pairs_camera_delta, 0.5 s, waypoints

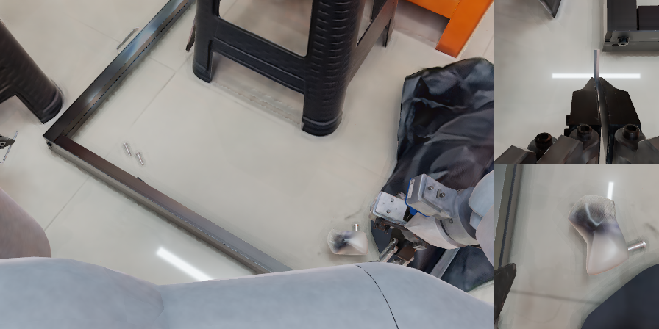R 212 132 869, -38 28 88, 36 -84 42, 101. L -464 -45 974, 27 -2 96, 85 47 -23, 3. Camera 951, 0 -45 -89

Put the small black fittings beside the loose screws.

R: position x=+0 y=+21 z=+53 rotation rx=+1.6 ry=-3.5 rz=+1.4 grip=-16 | L: grip=-3
